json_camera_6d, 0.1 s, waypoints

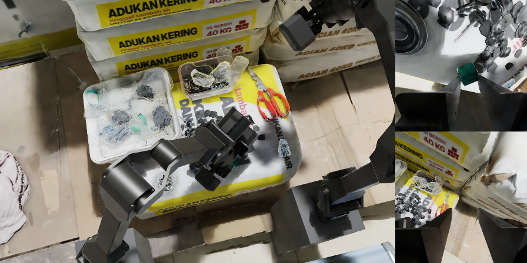R 232 -239 786, -13 -16 98, 78 -63 0, 39. L 98 79 1032, 36 24 90, 63 -77 -5, 23. Camera 1025, 0 -36 -93
{"right": {"position": [0.232, -0.239, 0.786], "rotation": [-0.613, -0.762, -0.210, 0.779, -0.627, 0.000], "gripper": 0.039}, "left": {"position": [0.098, 0.079, 1.032], "rotation": [-0.686, -0.587, 0.430, 0.630, -0.775, -0.052], "gripper": 0.023}}

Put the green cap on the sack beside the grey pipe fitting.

{"right": {"position": [0.232, -0.239, 0.786], "rotation": [-0.608, -0.765, -0.213, 0.783, -0.622, -0.001], "gripper": 0.040}, "left": {"position": [0.097, 0.081, 1.035], "rotation": [-0.685, -0.586, 0.433, 0.630, -0.775, -0.052], "gripper": 0.037}}
